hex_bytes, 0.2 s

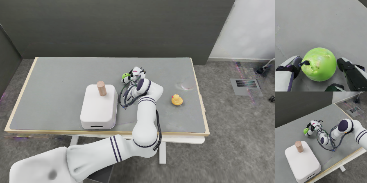R -71 970 775, -53 78 33, 53 0 85, 64, tips 30 24 153, 30 114 160, 2 70 89, -17 70 84, -36 71 81. Camera 1003, 0 83 56, 100 0 0

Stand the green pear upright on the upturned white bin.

8047FC803800800800C627F08428067F87DC7FD800800800800800800800800800
